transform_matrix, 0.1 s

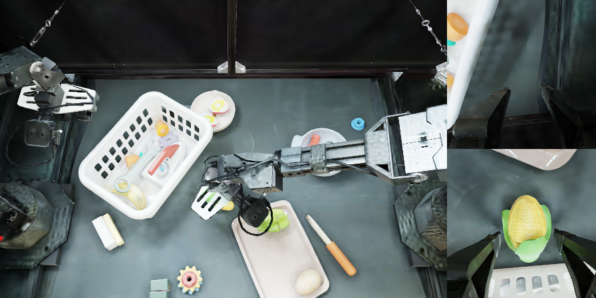R 67 43 22, 12 14 -98, -78 63 -1, 61. L 206 347 137, 6 1 -100, 6 100 1, 35. Camera -222 7 851, 44 1 -90, 1 -100 -1
right matrix: -0.616 -0.779 0.117 0.067 -0.767 0.627 0.135 0.043 -0.179 -0.006 -0.984 0.022; gripper: 0.061
left matrix: -0.996 0.060 0.060 0.206 0.060 0.998 0.005 0.347 -0.059 0.009 -0.998 0.137; gripper: 0.035

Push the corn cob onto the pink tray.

right matrix: -0.618 -0.778 0.117 0.067 -0.766 0.629 0.136 0.043 -0.179 -0.005 -0.984 0.021
left matrix: -0.996 0.060 0.059 0.206 0.061 0.998 0.004 0.346 -0.059 0.008 -0.998 0.137; gripper: 0.036
